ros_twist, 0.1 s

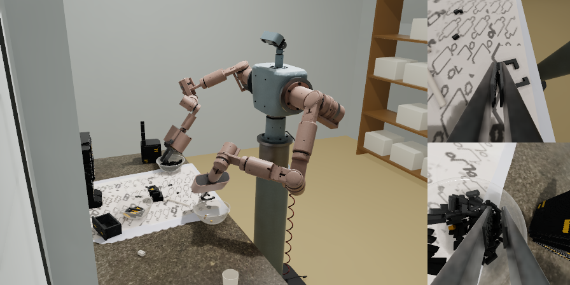R 536 -226 52, 60 5 -80, 35 -91 21, 13. L 445 172 31, -1 -69 -72, -100 1 1, 3. Camera 940 1678 855, -32 -88 -34, -94 34 0

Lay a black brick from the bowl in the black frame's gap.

right_twist: {linear: {x: 0.000, y: -0.004, z: -0.006}, angular: {x: 0.00, y: 0.00, z: 0.00}}
right_gripper: {position: 0.012}
left_twist: {linear: {x: 0.005, y: -0.003, z: 0.000}, angular: {x: 0.00, y: 0.00, z: 0.00}}
left_gripper: {position: 0.002}
